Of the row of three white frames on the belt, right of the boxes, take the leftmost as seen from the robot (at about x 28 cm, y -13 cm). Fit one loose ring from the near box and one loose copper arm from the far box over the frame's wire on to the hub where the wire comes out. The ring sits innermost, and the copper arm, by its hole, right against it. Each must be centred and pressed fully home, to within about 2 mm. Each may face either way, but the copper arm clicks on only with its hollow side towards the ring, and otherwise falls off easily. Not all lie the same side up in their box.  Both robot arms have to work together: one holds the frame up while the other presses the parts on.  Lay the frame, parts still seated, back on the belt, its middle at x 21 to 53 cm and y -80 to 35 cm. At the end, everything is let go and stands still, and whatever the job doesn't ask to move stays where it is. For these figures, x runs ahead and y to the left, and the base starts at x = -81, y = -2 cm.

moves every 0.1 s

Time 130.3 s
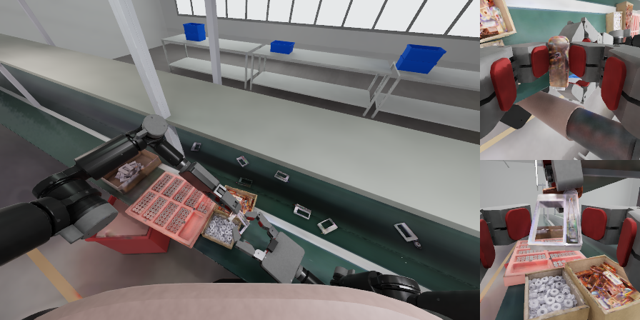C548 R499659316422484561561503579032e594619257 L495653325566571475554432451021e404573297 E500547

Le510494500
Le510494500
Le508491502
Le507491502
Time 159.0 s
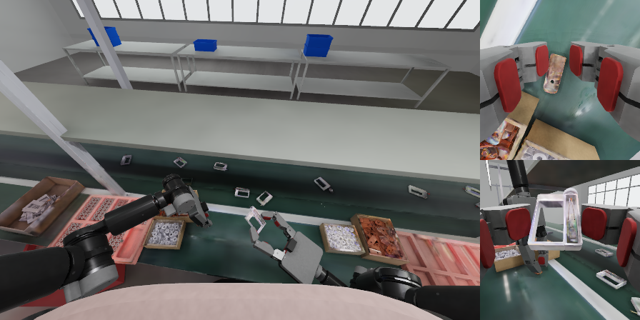C547 R522665316422484560561502579033e601624260 L462717338513599510541504409032e413609279 E500547

L494500498498506502500
L495500499499506502500
L495499499499505502500
L496499499499503501500
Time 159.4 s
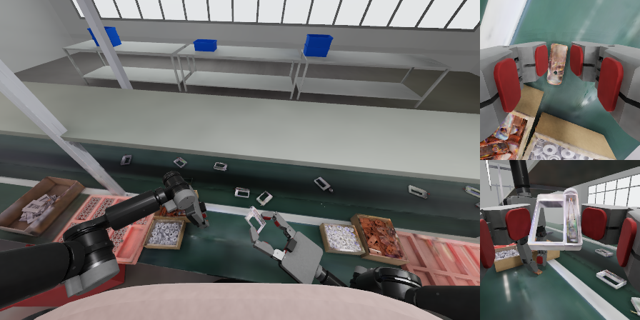C547 R522665316422484560561502579033e601624260 L459718337511599507534503406033e414607281 E500547

L498499500499503501500
L497500499499504501500
L497500499499504501500e503500500
L496500499499503501500
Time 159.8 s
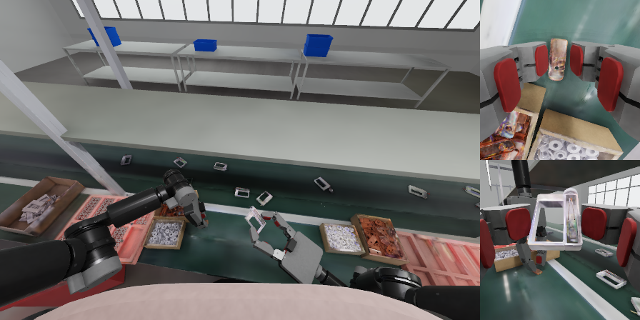C547 R522665316422484560561502579033e601624260 L457718337509599505528502404033e415606282 E500547

L499500499500502500500
L498500500500502501500
L498500499499502501500
L499499499499502500500
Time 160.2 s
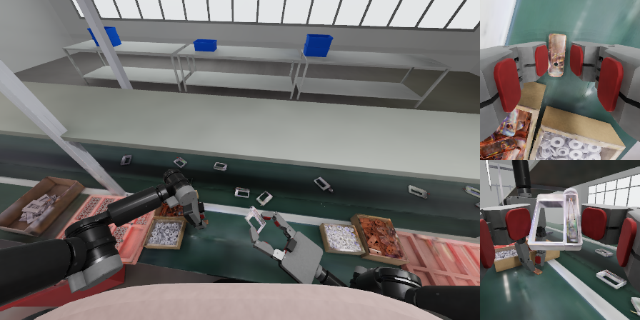C547 R522665316422484560561502579033e601624260 L456718336508600504525501403033e415605283 E500547

L498499500500502501500
L498500500500502501500
L499500499499502500500
L499500499499502500500
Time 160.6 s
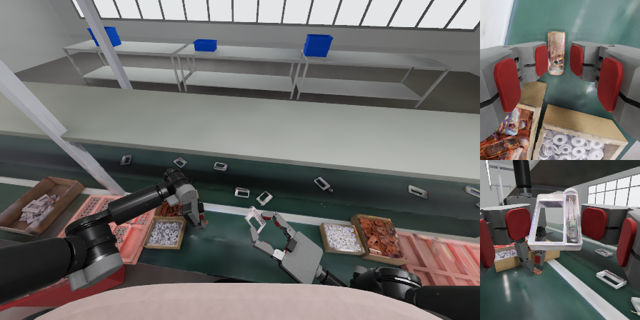C547 R522665316422484560561502579033e601624260 L455718336508600503522501403033e415604283 E500547

L498499500500502501500
L498499500500502501500
L499500500500502500500
L498500499499502501500
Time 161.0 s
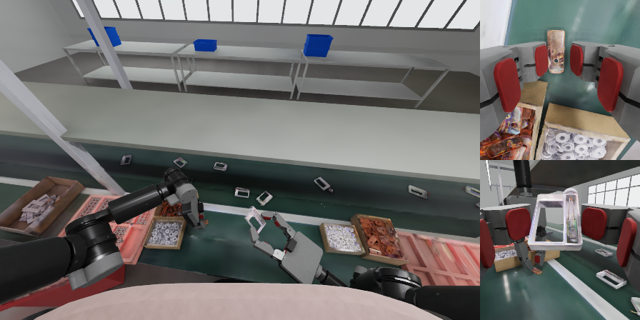C547 R522665316422484560561502579033e601624260 L454718336507600502519500402033e416603284 E500547

L498500499
hold
hold
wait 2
L501501501
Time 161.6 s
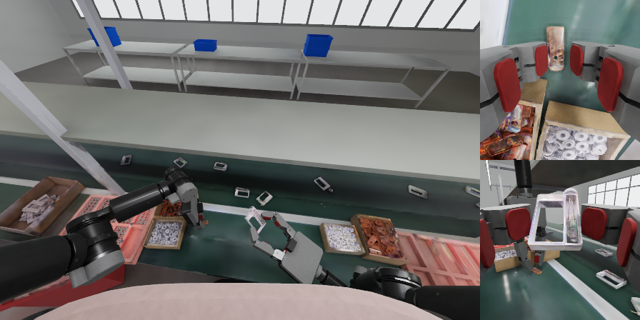C547 R522665316422484560561502579033e601624260 L454718336506600501519500402033e417602284 E500547

L501502501
hold
L501502501
L501502502
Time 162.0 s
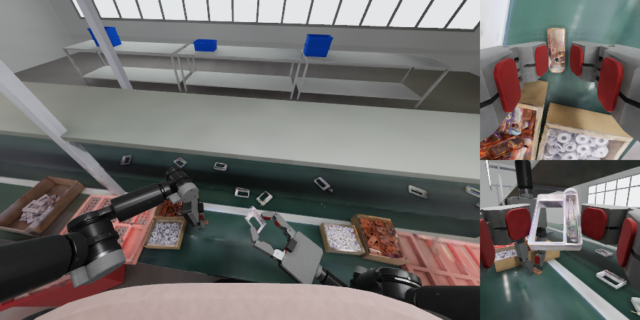C547 R522665316422484560561502579033e601624260 L454718336506600501519500402033e417602285 E500547

L501502501
L500502501
L501502502
L501502502
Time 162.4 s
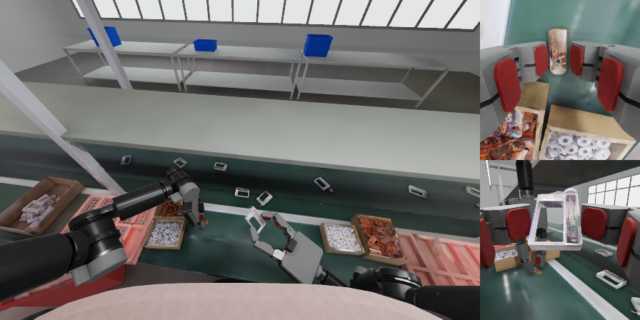C547 R522665316422484560561502579033e601624260 L455719337506600501519500402033e419601285 E500547

L501501501
L501502501
L501502501
L500502501
